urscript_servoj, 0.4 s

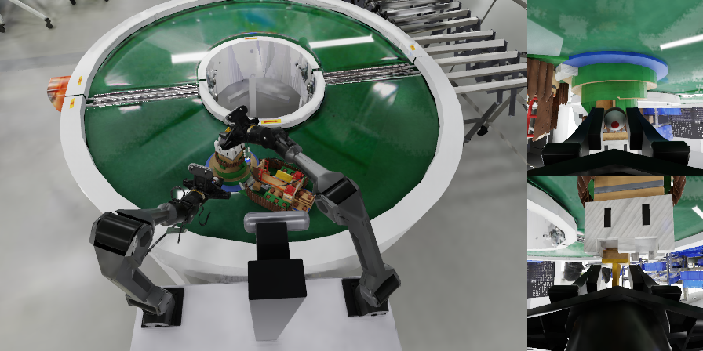R joints 33 132 -119 29 25 -32, 510 105 187, 59 63 -50, -73 68 -1, 35. L joints -21 96 -33 5 -27 -4, 381 154 83, 80 -33 -51, 38 93 0, 24. Camera -181 28 920, 57 -4 -82, -5 -100 1
servoj([0.5722, 2.3044, -2.0758, 0.5080, 0.4438, -0.5569]) # right
rq_move(150) # right
servoj([-0.3594, 1.6831, -0.5832, 0.0924, -0.4655, -0.0743]) # left
rq_move(184) # left

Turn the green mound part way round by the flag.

servoj([0.5706, 2.3061, -2.0857, 0.5185, 0.4563, -0.5723]) # right
rq_move(255) # right
servoj([-0.3580, 1.6831, -0.5820, 0.0924, -0.4672, -0.0743]) # left
rq_move(255) # left
